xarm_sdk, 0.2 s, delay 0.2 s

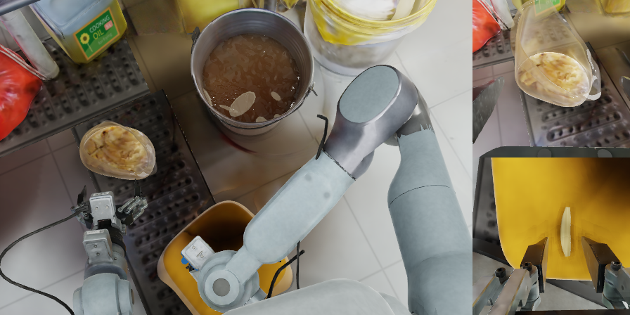R 170 42 215, 4 2 -100, 47 -88 0, 33. L 433 214 245, 83 -11 -55, -14 -99 -1, 101. Camera 107 37 1437, 25 -7 -97, -28 -96 0
right.set_servo_cartesian([169.7, 42.4, 214.9, 179.9, -2.3, 28.2])
right.set_gripper_position(274)
left.set_servo_cartesian([432.7, 213.6, 244.9, -178.7, -56.6, -9.2])
left.set_gripper_position(850)

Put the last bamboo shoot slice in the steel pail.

right.set_servo_cartesian([171.5, 40.7, 205.9, 179.8, -2.3, 28.2])
right.set_gripper_position(282)
